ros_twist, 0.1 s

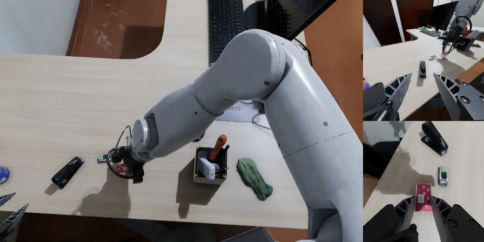R 334 117 40, 5 47 -88, 99 -11 0, 26. L 312 398 126, 54 -69 -48, -79 -61 0, 49. Camera 104 10 836, 38 -13 -92, -32 -95 0

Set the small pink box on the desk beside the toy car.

right_twist: {linear: {x: 0.002, y: 0.000, z: -0.055}, angular: {x: 0.00, y: 0.00, z: 0.00}}
right_gripper: {position: 0.000}
left_twist: {linear: {x: 0.000, y: 0.000, z: 0.000}, angular: {x: 0.00, y: 0.00, z: 0.00}}
left_gripper: {position: 0.050}
